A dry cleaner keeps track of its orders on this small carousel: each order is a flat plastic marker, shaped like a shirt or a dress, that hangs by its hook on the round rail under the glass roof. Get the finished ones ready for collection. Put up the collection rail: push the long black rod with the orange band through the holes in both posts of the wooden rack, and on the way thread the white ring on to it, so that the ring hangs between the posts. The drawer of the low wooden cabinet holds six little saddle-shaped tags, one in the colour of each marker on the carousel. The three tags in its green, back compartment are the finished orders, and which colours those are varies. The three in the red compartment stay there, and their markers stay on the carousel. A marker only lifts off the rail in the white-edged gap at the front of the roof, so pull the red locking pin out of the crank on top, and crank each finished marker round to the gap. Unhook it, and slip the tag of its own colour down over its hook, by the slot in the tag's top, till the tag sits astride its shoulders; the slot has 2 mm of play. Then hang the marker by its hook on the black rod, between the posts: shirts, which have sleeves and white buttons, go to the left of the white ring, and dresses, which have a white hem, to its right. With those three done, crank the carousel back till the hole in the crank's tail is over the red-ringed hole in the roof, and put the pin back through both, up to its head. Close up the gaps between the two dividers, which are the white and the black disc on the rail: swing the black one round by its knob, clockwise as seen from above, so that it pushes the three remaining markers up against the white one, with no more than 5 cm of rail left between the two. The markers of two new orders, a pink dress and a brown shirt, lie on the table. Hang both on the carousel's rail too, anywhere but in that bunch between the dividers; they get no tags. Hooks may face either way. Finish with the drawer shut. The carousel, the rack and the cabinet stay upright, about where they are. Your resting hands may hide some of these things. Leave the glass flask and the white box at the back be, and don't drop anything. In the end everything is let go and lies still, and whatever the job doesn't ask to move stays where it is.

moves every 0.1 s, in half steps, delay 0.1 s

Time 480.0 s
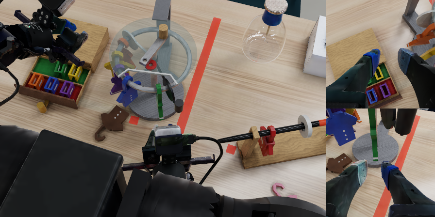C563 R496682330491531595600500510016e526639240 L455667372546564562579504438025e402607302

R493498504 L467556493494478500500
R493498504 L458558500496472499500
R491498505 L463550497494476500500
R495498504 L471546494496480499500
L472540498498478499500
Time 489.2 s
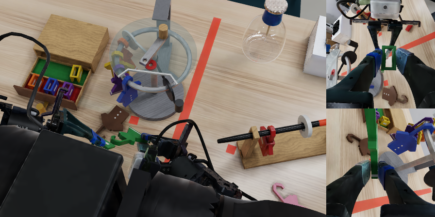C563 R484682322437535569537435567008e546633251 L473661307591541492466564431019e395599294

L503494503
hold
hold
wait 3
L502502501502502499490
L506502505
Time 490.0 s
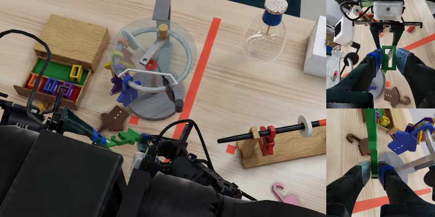C563 R484682322437535569537435567008e546633251 L474660307592539492466565432018e395599294

L506506506
L506508506
L503506503
hold
hold
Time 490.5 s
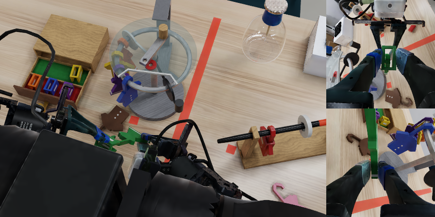C563 R484682322437535569537435567008e546633251 L475661309592539491466565432018e396601294

hold
L499502502502502499490
L499506504
L505512509
L509514510
L512516511
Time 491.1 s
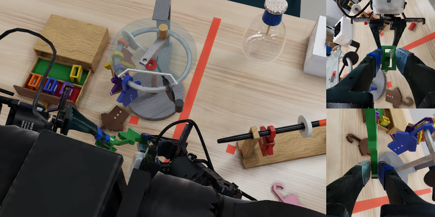C563 R484682322437535569537435567008e546633251 L475663310591539491465566433018e396603295

L512516511
L514516510
L513516509
L513516509
L511516509
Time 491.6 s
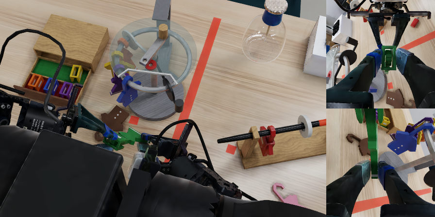C563 R484682322437535569537435567008e546633251 L478667312592539491465566433018e399608296

L514516510
L514516510
L511514507
L508512506
L508512506
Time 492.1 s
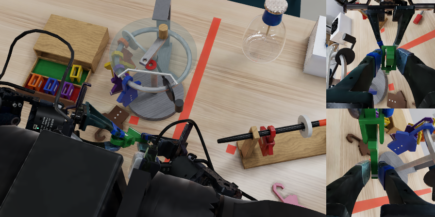C563 R484682322437535569537435567008e546633251 L480671315592539491466566433018e401612297

L508512506
L508512506
L507510504
L505506503
hold
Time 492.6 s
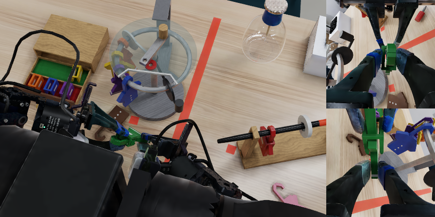C563 R484682322437535569537435567008e546633251 L482673317592539491466566433018e403615297

hold
hold
L499500498500502500518
L499500498500502500518
L500500500500502500515
hold
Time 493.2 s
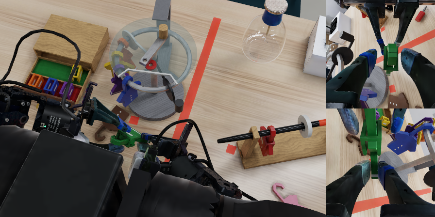C563 R484682322437535569537435567008e546633251 L482673317592539491465566434034e403615298

hold
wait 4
L475494514498498501500
L447490527498496501500
L429488541499492502500
L450492534501494504500
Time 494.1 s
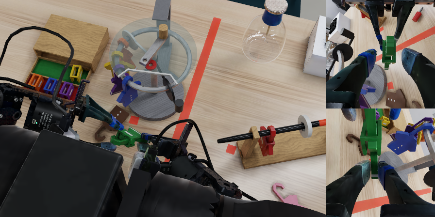C563 R484682322437535569537435567008e547633251 L477672318592538489465564432035e402613298

R528500487497508503493 L480486531497486503500
R554500473494516508493 L500476534492480500500
R575504465492522509493 L504470534489476499500
R554504477495516506493 L501480525494484502500
R548500479496514507493 L503480522492486502500
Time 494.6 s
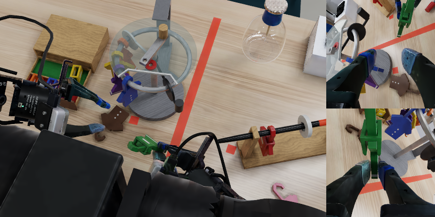C563 R493682318442535574547440565008e550630245 L473668326592539499474560425035e400609297

R561498475495518510493 L506476525490480501500
R577504466492522509493 L508470533490476501500
R551502476495516504493 L505480522492486500500
R547500477495514506493 L505482522492486500500
R561498475495518510493 L507478529490482501500
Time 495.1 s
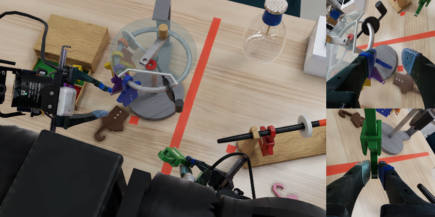C563 R505681312450534580560447560008e554625238 L474664331591541509485553416035e399607297

R578502468492522509493 L511472534487478500500
R553504475495516504493e504482474 L508480525492486500500
R551502476495514504493e503482476 L510482526491488499500
R563500472494518508493 L514482533487482500500
R575504465492522509493 L519474540487480498500
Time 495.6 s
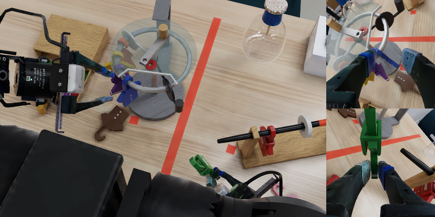C563 R519681306460533585573455552008e556620233 L476660338588544518497543410035e399606298

R553506475495514504493 L518478524491488497500
R553506482493514504493 L516482526491488497500
R567502488492518509493 L521486533484484496500
R583504485491520511493 L526480542482482495500
R582506496489520512493 L528480544482482495500
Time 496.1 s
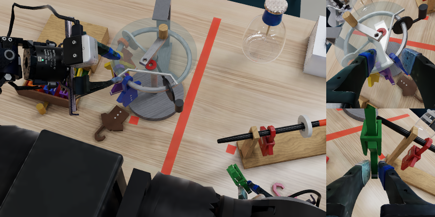C563 R533681301470535589584466542008e558615230 L479657345585546524510530405035e401608300

R582508508487518512493 L526482544484482495500
R582506517489518512493 L528482544483482493500
R582504527491516511493 L526484542482482495500
R580504536491516511493 L526482542482484495500
R581504540489516512493 L527482542482484495500
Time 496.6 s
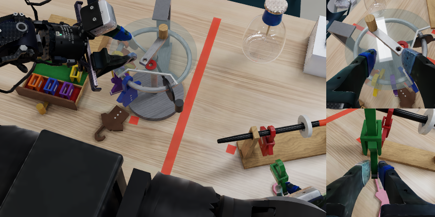C563 R551684302477542588593483533008e560614231 L485655355582549529526513404035e405612304

R559502528494512506493 L520484530490488495500
R554502525494510506493 L522490525494492495500
R549506525490510509493 L520498523493492498500
R556504531494512508493 L522498523493492498500
R546502526496510507493 L520498517495494497500
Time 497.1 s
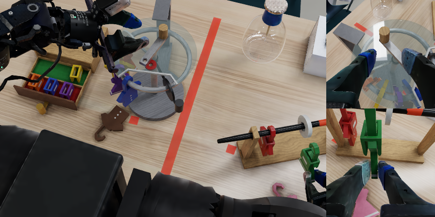C563 R564685308480547586597494525008e561616236 L489654362581550531534504406035e410615307

R537504520495508506493 L515498514495496497500
R523498514 L509498510
R515502514 L504498505
R509506516498504501493
R510506520
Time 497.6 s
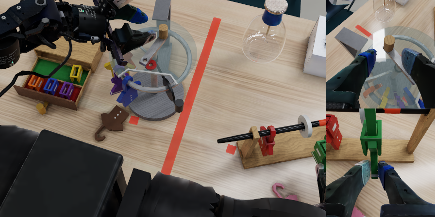C563 R570686312482548586598498521008e561618239 L492653364581550532536501407035e413616309

R508504519
R510504518499502502493
R507506515
R506506513
R504504507
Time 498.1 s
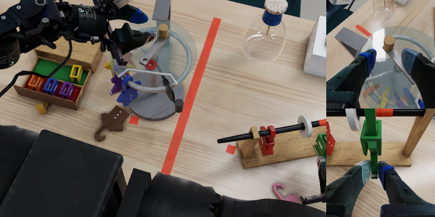C563 R571688316483548586598500519008e560620242 L492653364581550532536501407035e413616309

R504502505
hold
hold
hold
hold
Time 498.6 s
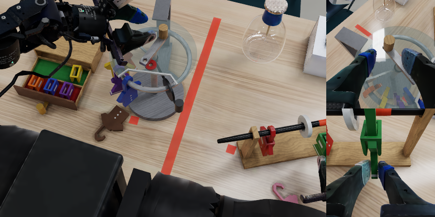C563 R572688316483549586598500519008e560621243 L492653364581550532536501407035e413616309

hold
hold
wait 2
R497510505 L511508503
R497520511502500501493 L525518507
R495516518 L534522508
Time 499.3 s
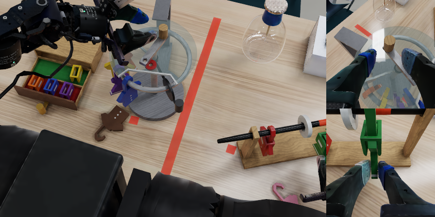C563 R571689317483549585598500520008e559621245 L493655364581550532537501407035e414617309

R498508521 L536520508
R503500516 L525510505
R498502515 L513502502502500499465
R497504518 L503498503502500499465
R496500516 L501500502502500499478
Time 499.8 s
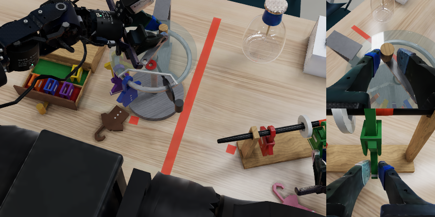C563 R571691321483548586598500519008e557625249 L498658365580550532537500407019e419620311

R497504511 L502500499500500500483
R500508508 L500500500500500500483
R499506511 L502500499500500500483
R499508504
R502512499
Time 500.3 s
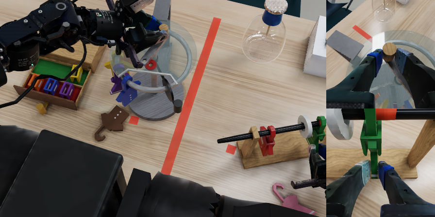C563 R570693324483548586598500519008e556626253 L498658366580550532537501407017e419620311

R501516496
R503512495
R503504497
R503502497
R501502498
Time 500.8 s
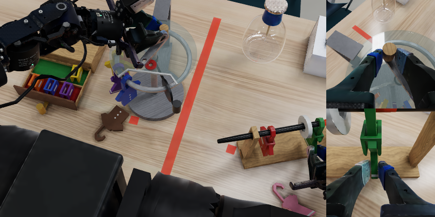C563 R570695324483548586598500519008e554627256 L498658366580550532537501407017e419620311

R501502498
hold
hold
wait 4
R501500498500500500514 L491498505
R501500498500500500509 L485498511
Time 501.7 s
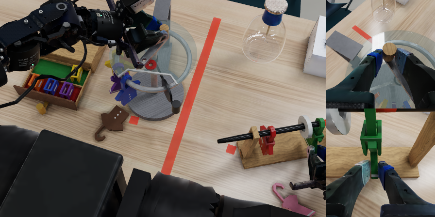C563 R570695324483547586598500519008e554627256 L498658366580550532537501407017e419620311

R500500500500500500506 L474498512
L472498511
R502488485 L468500506
R507478467 L469498501
R513476454 L470498499
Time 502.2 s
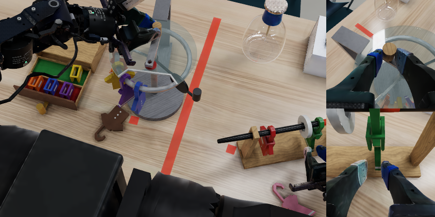C563 R569694322482547586598501520016e555627253 L494658367580550532537501407017e417619311

R512478459 L474498496
R504484474 L481498493
R503492489 L483498491
R503496497 L479498487e477482494
R504498501 L480498483e477480494
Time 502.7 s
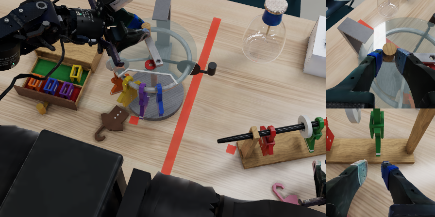C563 R571690315482548586598501520016e558623245 L489658367580550533538501407017e414617310

R506498498 L484498482
R506498500 L487498485
R506500498 L491498484
R504500499e508492506 L493496483
Re508492506 L494496481
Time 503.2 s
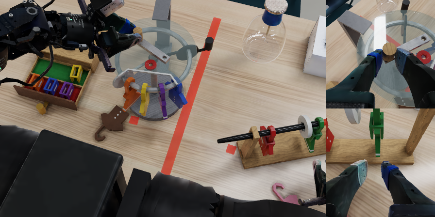C563 R571690315483548586598501519016e559622245 L485658364579551533538501408017e410614308

L496496489
R502494506 L498496492
R501496504 L499496496
L501496496
L501496498
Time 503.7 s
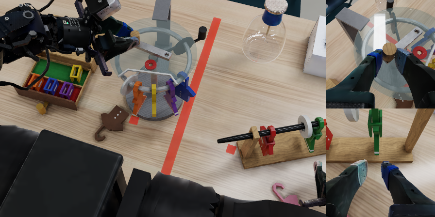C563 R571691315483548586598501519016e559622245 L484658362579551533538501408017e409614307

L501496498
hold
hold
hold
hold
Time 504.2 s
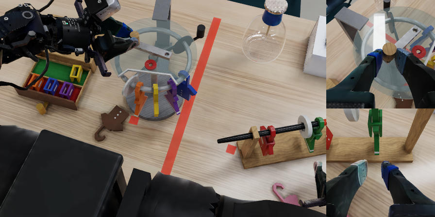C563 R572691315483548586598501519016e560621245 L484658362579551533538501407017e408614307

hold
R470496499499500498506 L502498499502500499525
R440492495498502499506 L500500500502500499525
R415494488 L501500502500500500521
R438496490 L495506504499498502505
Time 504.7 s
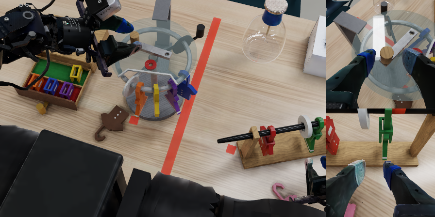C563 R565689315485548586598498518021e560619242 L485657361581549532536501407038e408614307

R444494494498498501500 L497504503
R441492491 L497502503
R417490490496498501500 L497502503
R443496490
R445494492496500501500 L479490494
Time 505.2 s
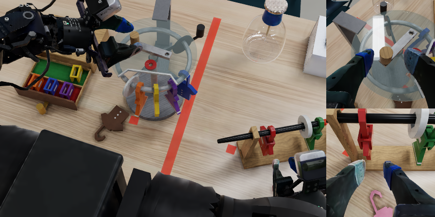C563 R552687314485549586598498518022e560617237 L485657361581549532536501407041e408614307

R438496490493502498500 L460476485
R415492488 L444470482
R441496491 L459482488
R439496492e481514485 L464504498495492506487
R434496491496500499500e476518484 L466518504492484507487
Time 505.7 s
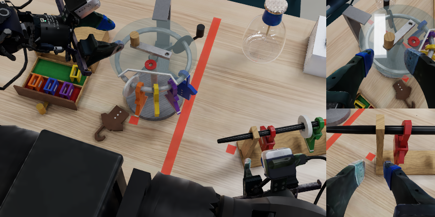C563 R537684313486551585598497518022e559618234 L477653359580551533538501408039e403608303

R414492491 L464522505490478507492
R441494493496500501500 L473516502494486506500
R440496495 L475516501494488506500
R434494502 L469520507492482507500
R414490505499502504500 L461524508490478509500
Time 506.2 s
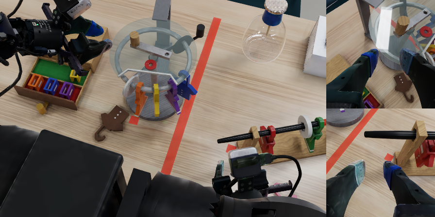C563 R524683312488554583598495518022e554622233 L470657361572556541551498414029e401607302

R443494505 L474516504494486506500
R447494518 L476514503493486504500
R445496532 L470518505492482507500
R426494539499502504500e440546514 L462524507490478509500
R451496525e449532503 L476516503493486504500
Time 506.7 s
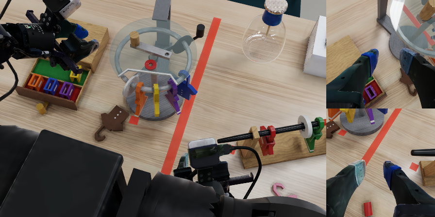C563 R508681316487554583599497517022e547629235 L463662363561563548564496424029e400606300

R461500529499504504500 L474516504493486504500
R456508534499504502500 L464520507490482507500
R442500549501504504500 L459524508488478510500
R452504554e439528533 L454532512490472509500
R464514553501502502500e442522530 L450540515490466509500
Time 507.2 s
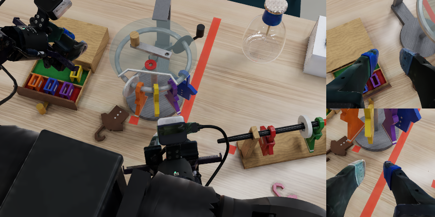C563 R496681325488552584599499515022e535636240 L455666365550569552576494435029e400606300

R485512532 L456558513494462508500
R497506511 L474568510499464504500
L494550500501480502500
L506548494502486499500
L506546500508484500500
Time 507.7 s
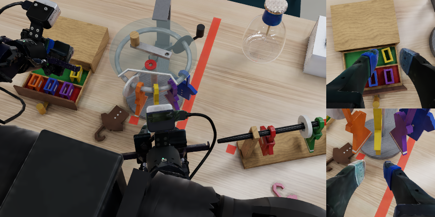C563 R493682331489553584599500513022e529639244 L446678369530572563591498459029e403612300

L506552498508484500500
Re487500491 L510546493506488498500
Re486500490 L507536496502492499500
R498502494 L507530496
R496504495 L504524499502498499500
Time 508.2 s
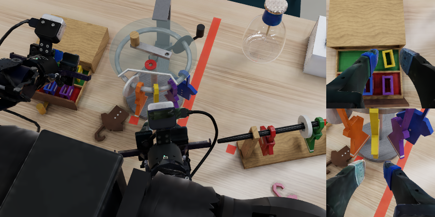C563 R493682332489551585599499513022e528639243 L447687370523568570595500469029e408619299

L504520499e513518494
L503520497500498500500
L503518497
L504518499500498500500
L502512499
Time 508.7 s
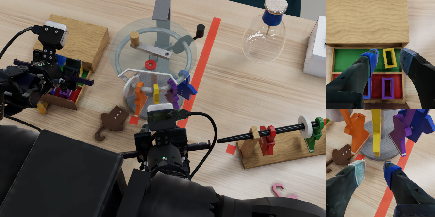C563 R493682331489552585599500513022e527639243 L447691371521567571596501471029e410623299

L504506499
hold
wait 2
R500508513498498501500 L502508499502490499500
R501514523 L503514497502480499500
R504514528500496500500 L508518493500478500500
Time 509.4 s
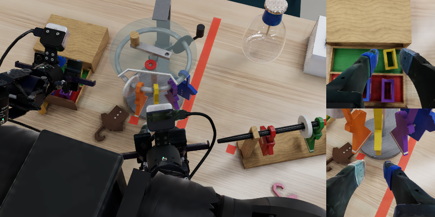C563 R492684331488553584599500514022e527639243 L447692371517566573597502475029e412624299

R505504522 L508514493498488499500
R504502520 L506514498
R500500521 L500514500
R499500523 L499516502500496500500
R500500521 L504516501
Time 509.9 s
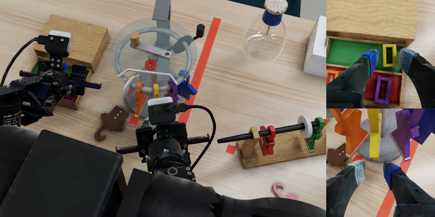C563 R493687335486554583599500516022e526640247 L447696370511567574599502484029e416627298

R500500519 L504516501499496498500
R500500521 L505514503
R499498517 L502508501
R502494512
R502494508
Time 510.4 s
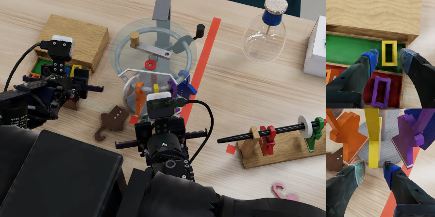C563 R492688338486554583599500516022e525640250 L447700370510567573599502485029e418629298

R502494508504502499478 L501498502500500500470
R502494506504502499478 L502500501500500500470
R502494506502500501490e511500507 L501500502500500500482
R502494506502500501493e511498507 L500500500500500500482
R503496503501500498493 L500500500500500500482
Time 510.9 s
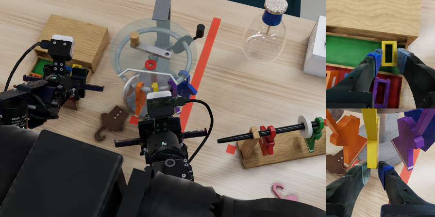C563 R492687339486554583599501516008e525640251 L447700370510567574599502485018e418629298

R504500501501500498493
hold
hold
hold
hold
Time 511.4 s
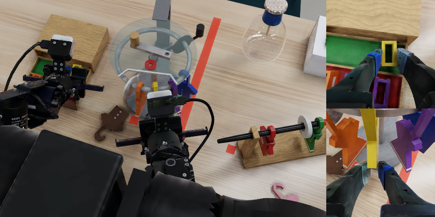C563 R492687339487553584599500516008e526640251 L447700370510567574599502485018e418629298

hold
R499488498 L500470500
R499474498 L500440500
R503480470 L501430491507512502490
R507490439 L494438481511522507490
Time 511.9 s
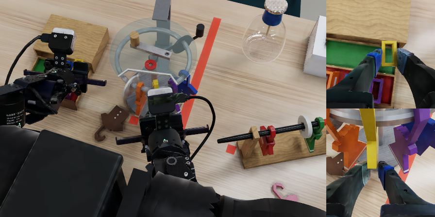C563 R493685339487553584599500516008e527640251 L449694370511567574599500485018e416627298

R502500437506486494493 L493462464510530512490
R494500454513474488493 L494478460510534514490
R493500469516468483493 L497486457511538515490
R490500476516468483493 L498486459513538515490
R488502481516468483493 L500484458512538513490
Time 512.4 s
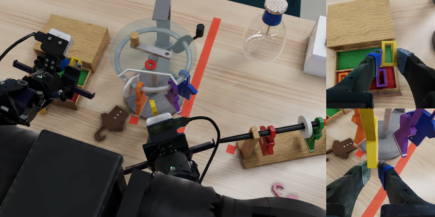C563 R493683328478546586594488531008e534637243 L450683364527560576591511459018e405618296

R491502484516468483493 L497484457510536514490
R494502487515468481493 L500484458510536514490
R494502487516468478493 L500484458512538513490
R491502490516468476493 L500484458512538513490
R491502490514468477493 L500484458512538513490
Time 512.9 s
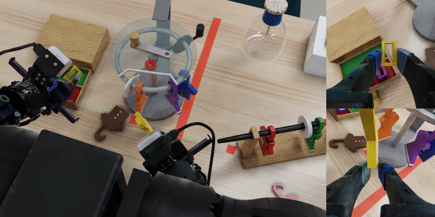C563 R490683325461539583579467552008e541635244 L452679355545554571572525435018e399611294

R490500495514470477493 L502482458512538511490
R490502495513470475493 L504482457512536511490
R488502495513470475493 L505484455512536513490
R489502497513470475493 L509482453512538511490
R489502497513470473493 L510482451512538511490
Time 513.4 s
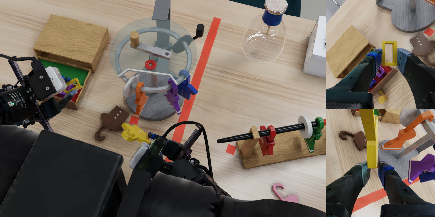C563 R487683323447538576554446565008e545634249 L454674345561551560545540420019e396604294

R489502497513470473493 L510482451512538511490
R496502499506484486493e501500504 L517480447511538509490
R501500502501496496493e496502495 L519480446512538507490
L526478442512538507490
R494500495 L529480437511538507490
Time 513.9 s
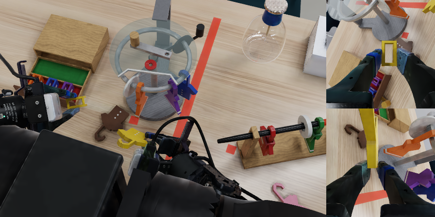C563 R486683323442542570534435568008e547633251 L459669333575550543514551415019e394598293

R497502497 L534476435512538505490
L535478437512538505490
L523486458507524502490
L525486459507522502490
L528484449509528503490
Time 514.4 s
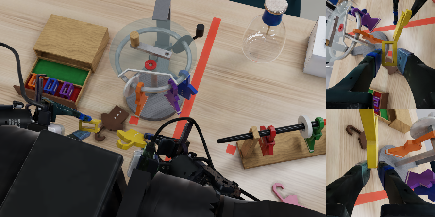C563 R486683323442542570535435568008e547633251 L467664319583549525488559420019e394594293

L526484454507524502490
L519488465505518503490
L518488469505518503490
L518488469504518501490
L516490476506514500490
